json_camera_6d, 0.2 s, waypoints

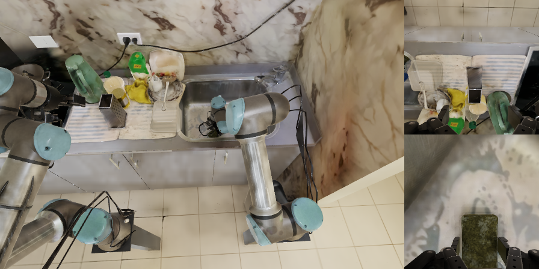R 86 -17 1414, 1 50 87, -63 -67 39, 61. L -468 -107 767, -2 3 100, -100 5 -2, 88. Camera 1257, -1 -50 -86
{"right": {"position": [0.086, -0.017, 1.414], "rotation": [-0.773, 0.551, -0.314, -0.634, -0.667, 0.391], "gripper": 0.061}, "left": {"position": [-0.468, -0.107, 0.767], "rotation": [0.053, 0.998, -0.028, -0.998, 0.052, -0.019], "gripper": 0.088}}

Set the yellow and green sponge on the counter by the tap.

{"right": {"position": [0.085, -0.013, 1.423], "rotation": [-0.773, 0.551, -0.314, -0.634, -0.667, 0.392], "gripper": 0.087}, "left": {"position": [-0.468, -0.107, 0.767], "rotation": [0.053, 0.998, -0.028, -0.998, 0.052, -0.019], "gripper": 0.088}}
